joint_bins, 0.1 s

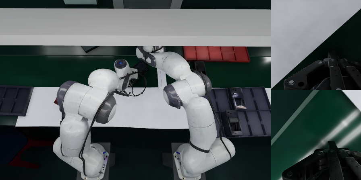R joints 22 52 -5 -77 12 125 -122, 677 -54 22, -8 8 -99, -73 -68 0, 0. L joints -29 23 6 -133 -12 162 32, 507 100 25, 8 -7 -99, 71 70 1, 1. Camera 2 39 1184, 36 0 -93, 1 -100 0

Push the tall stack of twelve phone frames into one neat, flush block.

128 128 128 128 128 128 128 0 128 128 128 128 128 128 128 1
